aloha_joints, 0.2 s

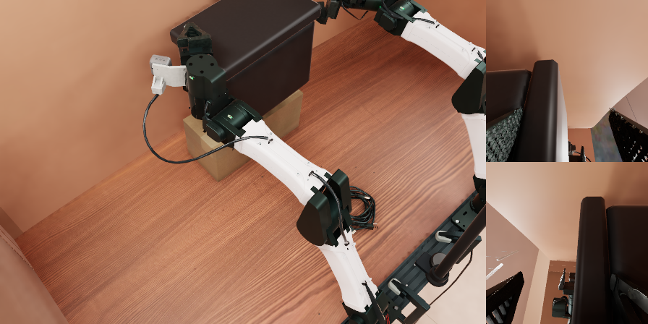R joints 6 125 132 0 -40 94, 597 -87 470, 70 71 10, 8 6 -99, 91. L joints 7 125 133 -5 37 -91, 625 230 454, 87 -49 3, -4 0 100, 91. Camera -32 650 1090, 44 -38 -81, -65 -76 0
[0.123, 2.187, 2.322, -0.089, 0.643, -1.582, 1.00, 0.103, 2.181, 2.310, 0.003, -0.694, 1.639, 1.00]

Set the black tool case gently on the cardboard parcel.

[0.100, 2.211, 2.337, -0.041, 0.706, -1.604, 1.00, 0.124, 2.176, 2.201, 0.056, -0.697, 1.655, 1.00]
